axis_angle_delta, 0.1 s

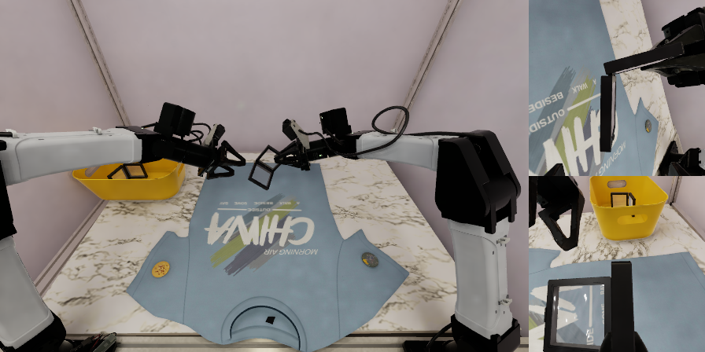R 448 -49 187, 10 94 -32, 99 -11 -2, 10. L 391 76 199, 25 -83 -49, -30 -55 78, 65. Camera -85 -1 561, 77 -1 -64, 0 -100 1

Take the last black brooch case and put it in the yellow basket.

right position: -0.4 0.3 0.6; rotation: 0.58 0.12 0.81 1.9; gripper: 0.6
left position: 0.0 0.0 0.0; rotation: -0.46 -0.89 -0.02 0.1; gripper: 6.6
